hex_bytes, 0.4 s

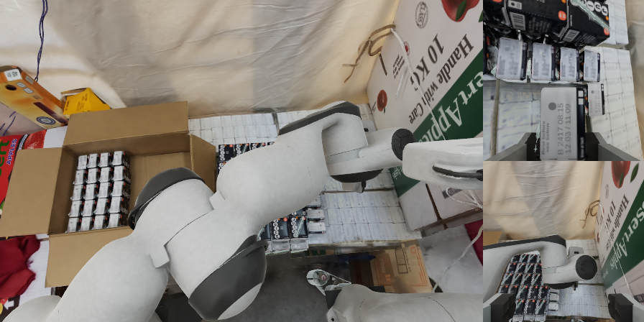R 271 299 149, -5 83 55, 100 0 8, 78. L 302 745 341, -11 94 33, -3 -33 94, 32. Camera 859, 0 91 41, 100 0 0

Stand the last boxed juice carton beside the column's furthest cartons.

8008008008008008000008177EA8AE8037FE7F7A34
